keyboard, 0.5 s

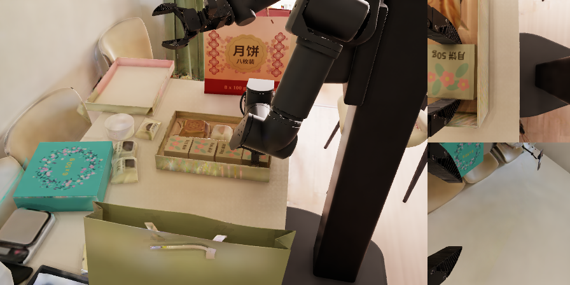R -203 560 1297, -91 -1 -41, -31 -65 70, 105. L 144 930 1067, 0 100 -1, -18 0 -98, 86. Camera 966, 0 63 78, 100 0 0

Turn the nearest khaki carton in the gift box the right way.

L> a1 r29 x5
